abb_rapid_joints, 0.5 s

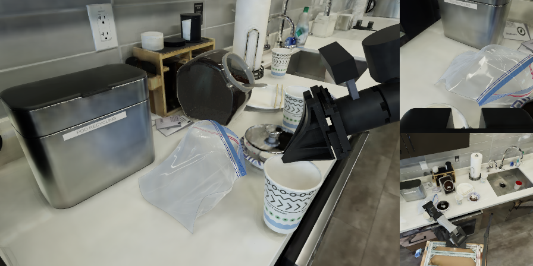R joints 49 67 51 -14 -1 0, 233 272 123, 56 66 -50, 76 -65 0, 4. Camera 1 567 384, 75 -39 -53, -46 -89 1
MoveAbsJ [49.2,67.2,50.7,-13.5,-0.5,-0.2], vmax, fine, tool0;
g_MoveTo 3.8;

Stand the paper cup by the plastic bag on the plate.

MoveAbsJ [49.1,68.2,66.8,-28.1,-0.3,0.1], vmax, fine, tool0;
g_MoveTo 2.0;
